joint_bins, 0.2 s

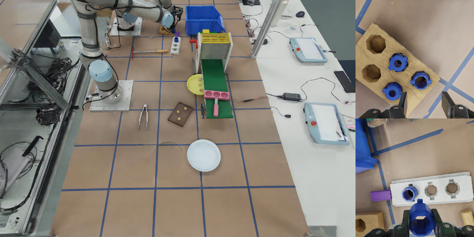R joints 127 -73 108 -141 -86 51, 403 115 147, 18 22 -96, -23 -94 -26, 32. L joints -59 -74 -141 -55 90 -180, 331 412 112, 0 0 -100, -53 85 0, 49. Camera 427 -1124 998, 0 50 -87, 100 -1 -1

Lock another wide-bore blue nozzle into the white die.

129 142 114 147 123 117 0 128 128 128 128 128 128 145
